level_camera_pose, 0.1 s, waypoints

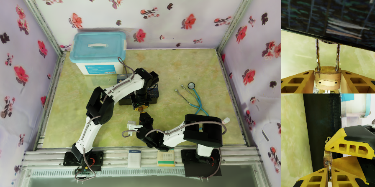R 8 879 370, -26 27 93, 2 -96 28, 2. L -3 885 406, -4 97 -22, 96 10 25, 29. Camera 960, 0 87 49, 100 0 0
R502720342474527593502404528002 L499721351496597478596510525029

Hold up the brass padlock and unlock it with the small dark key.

R502721345474528593501404529000 L500721350497597477596509525000
